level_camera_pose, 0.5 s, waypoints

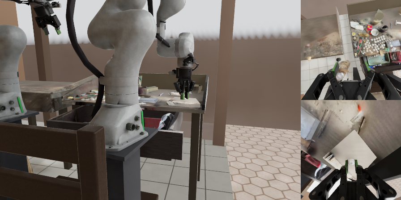R 192 221 1138, 0 100 0, 88 0 47, 26. L -567 -135 1251, 17 87 46, 92 2 -39, 88. Camera 261, 0 21 98, 100 0 0
R548555535500600500588500547026 L358466563517587546592502461088

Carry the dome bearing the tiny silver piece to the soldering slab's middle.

R548557534500600499588500547042
